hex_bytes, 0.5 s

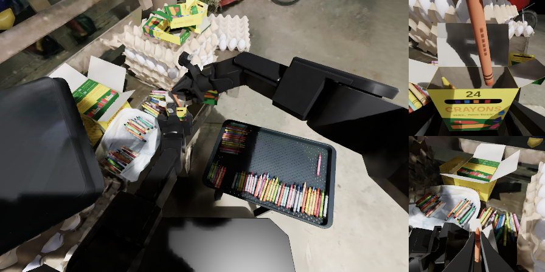R -89 429 418, -90 43 6, 7 -1 100, 6. L -96 540 416, -3 24 97, 100 0 3, 70. Base. Camera 596, 1 86 50, 100 -1 0

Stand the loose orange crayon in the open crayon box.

7107FA8918088127F0FBB8008008008008008005B3800800800
